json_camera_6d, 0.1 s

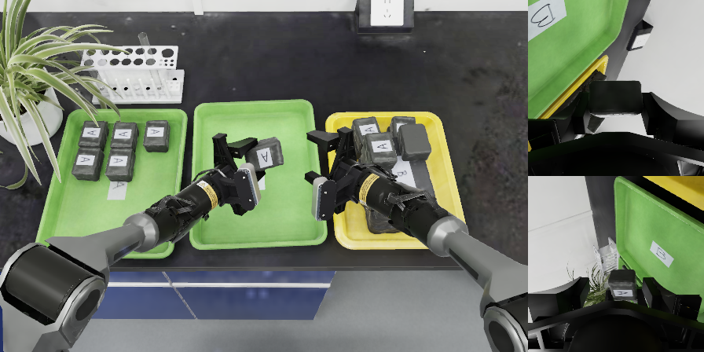R 93 -34 833, -62 -40 68, 0 86 51, 72. L -19 -34 870, 61 -48 63, -21 -86 -46, 53. Camera 896, -1 -48 -88
{"right": {"position": [0.093, -0.034, 0.833], "rotation": [0.787, -0.314, 0.532, 0.000, 0.861, 0.509], "gripper": 0.072}, "left": {"position": [-0.019, -0.034, 0.870], "rotation": [-0.765, -0.146, 0.628, -0.209, -0.865, -0.456], "gripper": 0.053}}

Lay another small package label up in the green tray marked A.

{"right": {"position": [0.125, -0.044, 0.835], "rotation": [0.831, -0.088, 0.549, -0.194, 0.880, 0.434], "gripper": 0.072}, "left": {"position": [-0.062, -0.050, 0.884], "rotation": [-0.786, 0.076, 0.614, -0.377, -0.846, -0.378], "gripper": 0.012}}
